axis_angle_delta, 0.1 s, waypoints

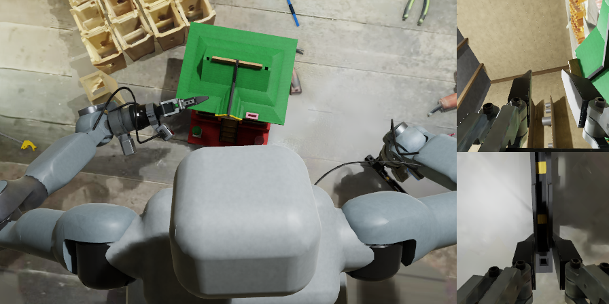R 217 -443 44, -1 3 -100, -65 76 2, 16. L 359 69 335, 22 -97 11, 26 -5 -96, 29. Camera 13 18 1544, 17 -1 -99, -3 -100 0

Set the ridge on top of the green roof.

right position: 2.1 3.8 6.0; rotation: 0.86 -0.20 -0.47 10.4; gripper: 0.0
left position: 0.5 -2.7 0.6; rotation: -0.62 -0.66 -0.42 0.3; gripper: 3.0
